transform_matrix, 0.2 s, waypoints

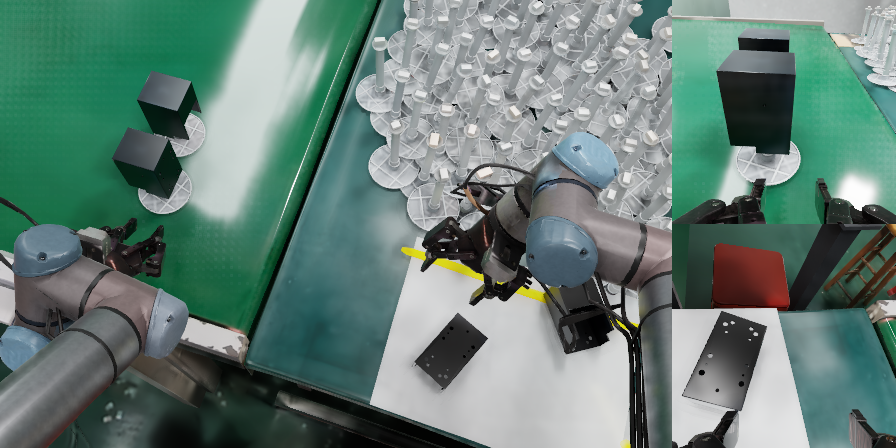R 470 -176 137, -29 40 -87, 38 88 28, 87. L 511 320 95, 79 -14 -59, -17 -99 0, 44. Camera 154 -44 1099, 38 5 -93, 13 -99 0
right matrix: -0.878 0.384 -0.286 0.470 0.256 0.881 0.397 -0.176 0.405 0.275 -0.872 0.137; gripper: 0.087
left matrix: 0.583 -0.170 0.794 0.511 -0.097 -0.985 -0.139 0.320 0.807 0.004 -0.591 0.095; gripper: 0.044

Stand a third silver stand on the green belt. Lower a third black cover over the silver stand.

right matrix: -0.639 0.573 -0.513 0.422 0.433 0.820 0.375 -0.224 0.635 0.018 -0.772 0.108; gripper: 0.088
left matrix: 0.583 -0.170 0.795 0.511 -0.098 -0.985 -0.139 0.320 0.807 0.004 -0.591 0.096
